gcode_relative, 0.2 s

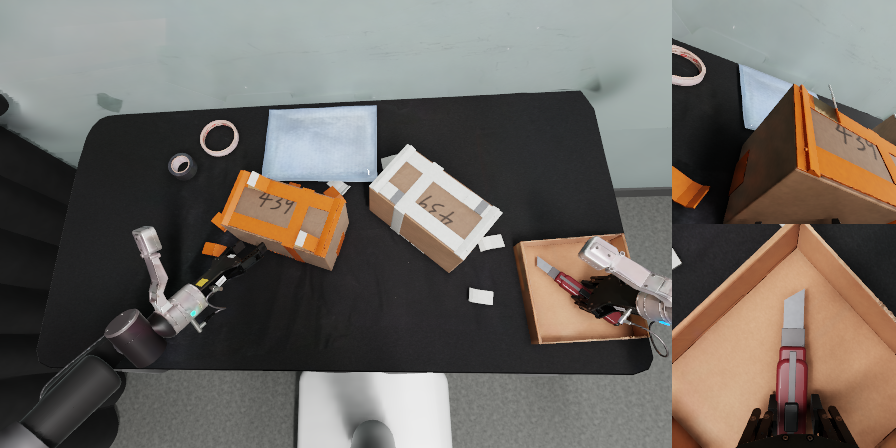R 394 -426 22, 25 28 -93, 76 -65 0, 29. L 472 247 72, 76 -49 -42, -19 -80 58, 69. Camera 288 -4 863, 28 9 -96, 2 -100 -8

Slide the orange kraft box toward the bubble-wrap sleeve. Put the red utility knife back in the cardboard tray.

T1 G91 G1 X0.4 Y0.3 Z0.5 A0.0 B0.0 C0.0 S47.5
T2 G91 G1 X-14.3 Y6.4 Z26.1 A2.1 B-1.9 C-3.2 S70.2
